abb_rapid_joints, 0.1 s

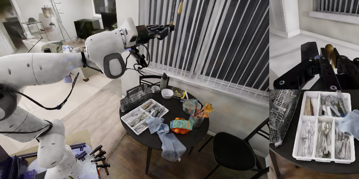R joints -4 -24 0 -121 -4 195 5, 596 -28 1086, 99 -5 13, 5 100 0, 16. Camera 212 -518 1229, 33 72 -61, 91 -41 0
MoveAbsJ [-3.7,-23.9,-0.3,-120.8,-4.1,194.8,5.4], vmax, fine, tool0;
g_MoveTo 15.6;

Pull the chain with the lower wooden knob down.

MoveAbsJ [-3.3,-24.2,-0.7,-122.6,-4.3,196.1,5.1], vmax, fine, tool0;
g_MoveTo 0.0;
